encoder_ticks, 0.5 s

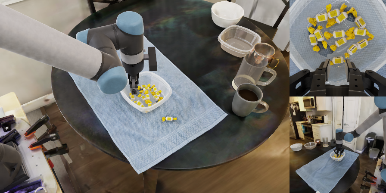R joints -195 -73 118 -135 -90 17, 522 2 72, 0 0 -100, -53 -85 0, 27. Camera 219 -508 768, 35 51 -79, 82 -57 0
-167,1220,3387,512,1023,2247,27

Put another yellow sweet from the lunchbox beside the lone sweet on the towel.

-166,1257,3402,464,1023,2248,27
